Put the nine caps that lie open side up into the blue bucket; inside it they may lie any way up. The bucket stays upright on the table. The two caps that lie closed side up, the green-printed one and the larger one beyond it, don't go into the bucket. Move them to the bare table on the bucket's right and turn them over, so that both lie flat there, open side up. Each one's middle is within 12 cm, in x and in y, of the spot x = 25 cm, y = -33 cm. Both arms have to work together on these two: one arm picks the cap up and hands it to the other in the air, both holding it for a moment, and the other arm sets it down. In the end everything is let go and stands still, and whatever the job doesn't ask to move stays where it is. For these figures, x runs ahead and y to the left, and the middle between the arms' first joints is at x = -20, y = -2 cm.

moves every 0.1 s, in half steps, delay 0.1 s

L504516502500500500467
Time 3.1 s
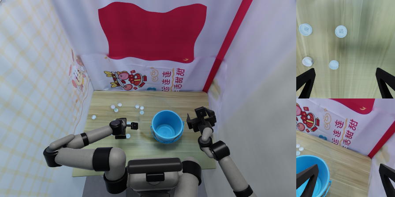C557 R567688356489536593593471522089e599684234 L460760355498600504505504400090e409675297

L506532506498500500467
L509556511496500500481
L511568511
L510548507e513520527
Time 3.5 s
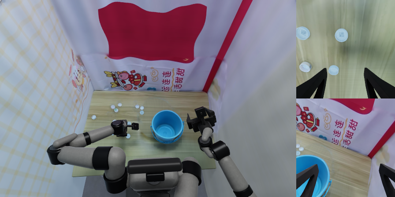C557 R567688356489536593593471522089e599684234 L461769357499600502505502400056e410680301

L510542505496500498500e513516525
L509536515
L511538517
L512536509
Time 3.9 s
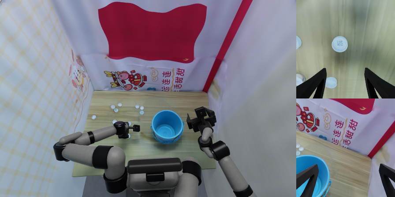C557 R567688356489536593593471522089e599684234 L463778357499600499505499400056e412685305

L507526510500500500500
L505520510
L503516510
L503514510
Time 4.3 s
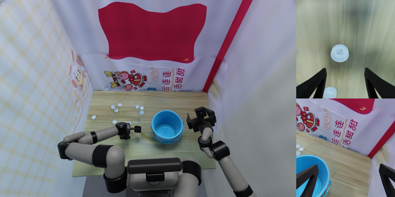C557 R567688356489536593593471522089e599684234 L464783357499600498505498400056e413689307

L501510512
L501508512
L501508512
L501508510
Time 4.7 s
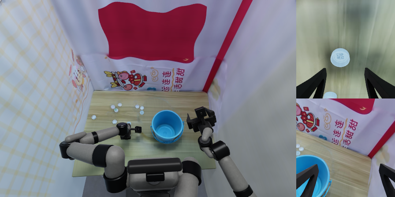C557 R567688356489536593593471522089e599684234 L465785358499600498505498400056e413691308

L499506510
L499502510
L499500510
L499498510
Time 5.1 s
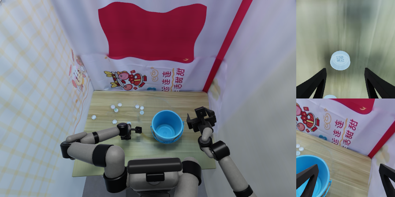C557 R567688356489536593593471522089e599684234 L465787358499600498505498400056e414692308

L497498510
L497496510
L497496510
L498498506
L498500504
hold
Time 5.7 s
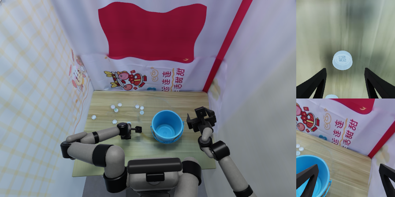C557 R567688356489536593593471522089e599684234 L465786359499600499505499400056e414692309

hold
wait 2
L504512504
L508526506
L510530503
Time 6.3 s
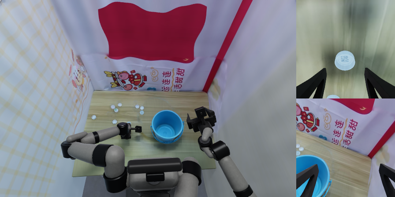C557 R567688356489536593593471522089e599684234 L465788360499600500505500400056e414694309

L508526496
L502518498498500498492
L500514498498500498492
L500508498498500500488
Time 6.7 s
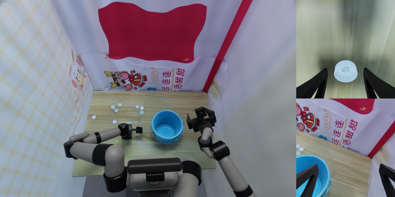C557 R567688356489536593593471522089e599684234 L466792360500600499505499400048e415697310

L502506496498500500493
L504504496498500500476
L502504496498500500480
L500502496500500500490
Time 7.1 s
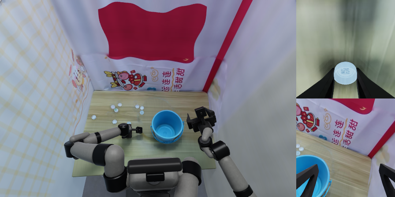C557 R567688356489536593593471522089e599684234 L466793361500600499505499400031e415697310

L500502496500500500490
L500502496498500500490
L500482496
L500462496
L504428498500500496490
L494410498500498494490
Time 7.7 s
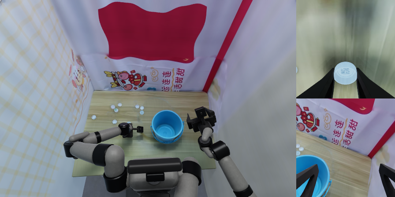C557 R567688356489536593593471522089e599684234 L468784360503600500503499400031e414692309

L506396500498500492490
L518390505501500490490
L546396505501500488490
L560406503499500490490
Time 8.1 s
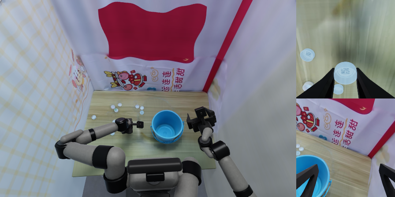C557 R567688356489536593593471522089e599684234 L473765361509600501503500400031e413684308

L576418502499502490490
L594420503499504488490
L598426501499504486490e535486548
L598430501499504486490e539484550
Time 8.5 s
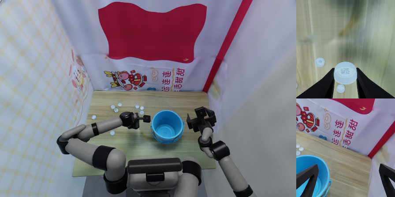C557 R567688356489536593593471522089e599684234 L489750361517598498502498400031e417681314

L596430509503502488490
L598430511503502490490
L602436504501504488490
L604436502501504488490
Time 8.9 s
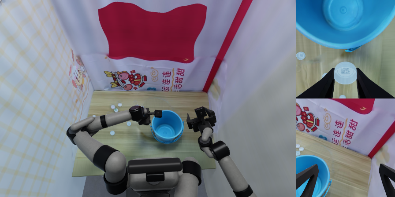C557 R567688356489536593593471522089e599684234 L508737364525597500502499400031e426680324

L602436500499504488490e567488550
L602436502499504488490e570482546
L584442507503502490490
L572452502502502492490
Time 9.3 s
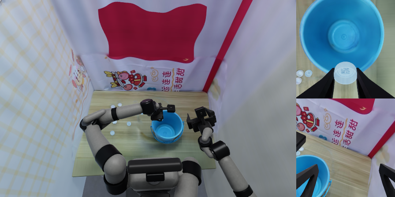C557 R567688356489536593593471522089e599684234 L527725366533595500500500400031e438680333

L538476496
L514490497e512486503
L500496498e502486498
hold
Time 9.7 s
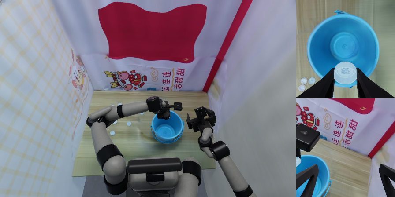C557 R567688356489536593593471522089e599684234 L532722365535594499499500400031e443679336

hold
hold
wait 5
L509552511498498500490e508530504
L529670524e524596509
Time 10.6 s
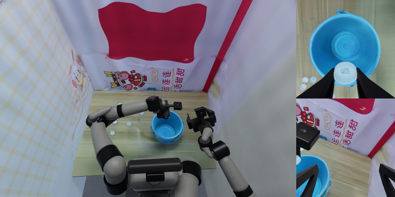C557 R567688356489536593593471522089e599684234 L532723367535594501500501400031e444684336

L542772502e538654504
L542738466494504502490e536638494
L532600472e522566495
L526500501504502494490
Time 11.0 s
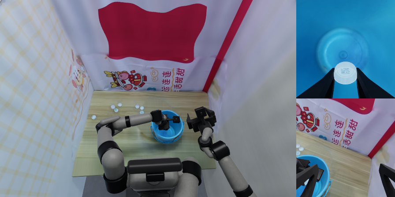C557 R567688356489536593593471522089e599684234 L537766364532595497500497400031e448702335

L513484511506500496490
L506494504
L506496502
L506496502
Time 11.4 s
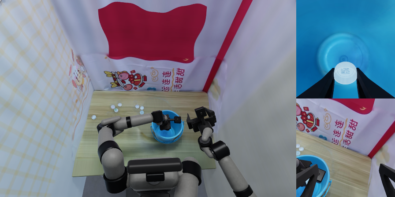C557 R567688356489536593593471522089e599684234 L538765365533594498500498400031e449703336

L506496500
L504498500
hold
hold
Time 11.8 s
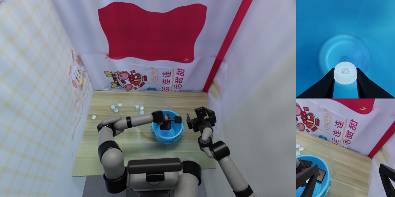C557 R567688356489536593593471522089e599684234 L539765365533594499499499400031e449703335

hold
L498518502
L498538502
L498560498
L499574490
L501568490
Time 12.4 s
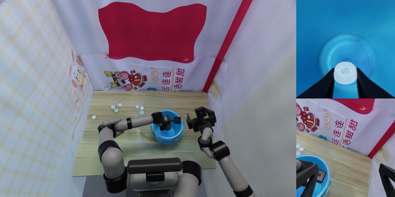C557 R567688356489536593593471522089e599684234 L539774367534594500500500400031e450706335

L500558494
L500546494
L500542494
L500534494
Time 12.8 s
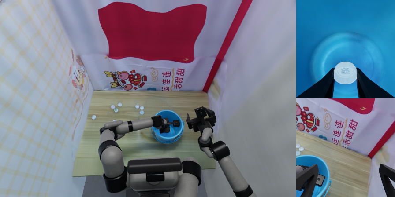C557 R567688356489536593593471522089e599684234 L539783367534594500500500400031e451711333

L500530494
L500516492498500500520
L500506492498500500520
L498484494498502500521
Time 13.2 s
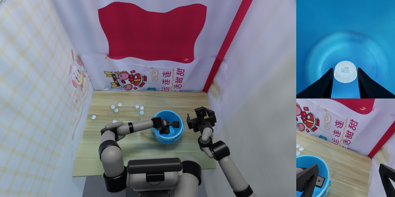C557 R567688356489536593593471522089e599684234 L539785367534594500500500400050e451711333

L500464494498502500509
L498432494
L492414498
L492396502498498502500
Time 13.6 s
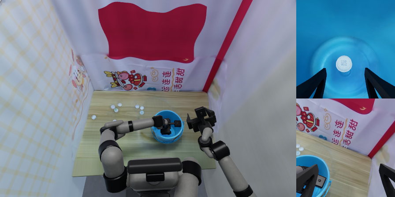C557 R567688356489536593593471522089e599684234 L541773366535594500499501400056e450707334

L490392497498496504500
L478398499496492504500
L466408502496490502500
L433430512496488504500
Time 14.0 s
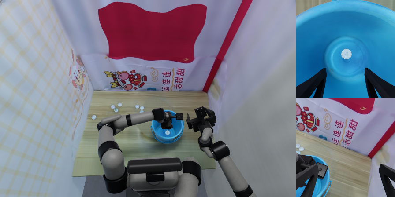C557 R567688356489536593593471522089e599684234 L538752367534594502504501400056e447697336

L411444517496488506500e437428480
L405470521496488506500e435428474
L416480525500490504500
L423486520500492502500
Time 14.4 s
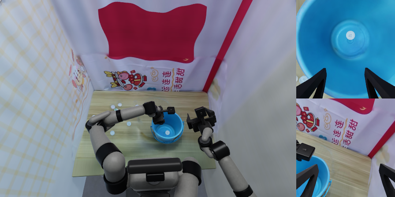C557 R567688356489536593593471522089e599684234 L521743372531595504511501401056e437687333

L452492505496496500500
L449496509496494500500
L439500511496494500500
L421502518498492502500e460460462
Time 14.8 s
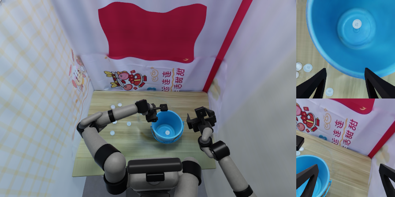C557 R567688356489536593593471522089e599684234 L511743374531595504514499401056e430682328

L445502513498494502500e475468475
L446510507496494504500
L440518505494494502500
L421522510494490502500
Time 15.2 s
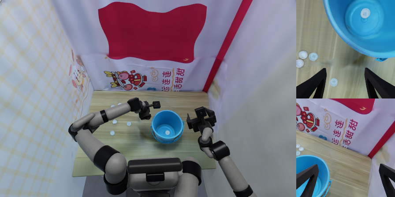C557 R567688356489536593593471522089e599684234 L500743377530595506518500402056e425677323

L441516511496492502500
L448524507496494502500
L444532507496494502500
L427540508494492504500
